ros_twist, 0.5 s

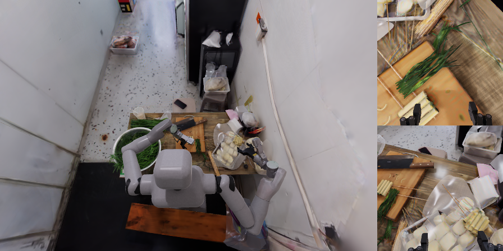R 265 -435 288, 74 33 -58, 41 -91 1, 70. L 355 -51 116, -16 -49 -85, -83 53 -15, 70. Camera -101 -38 1332, 46 -1 -89, -1 -100 1

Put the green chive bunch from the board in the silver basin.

right_twist: {linear: {x: 0.000, y: 0.000, z: 0.000}, angular: {x: 0.00, y: 0.00, z: 0.00}}
right_gripper: {position: 0.070}
left_twist: {linear: {x: -0.008, y: -0.127, z: -0.067}, angular: {x: 0.62, y: -1.08, z: -1.55}}
left_gripper: {position: 0.070}
